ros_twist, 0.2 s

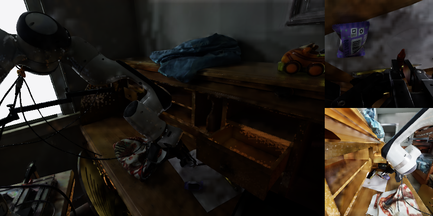R 626 54 56, 61 -14 -78, 29 96 5, 10. Camera 369 -393 521, 28 88 -39, 94 -33 -7

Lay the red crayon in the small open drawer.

twist: {linear: {x: -0.040, y: -0.014, z: 0.089}, angular: {x: -0.16, y: -0.02, z: 0.59}}
gripper: {position: 0.000}
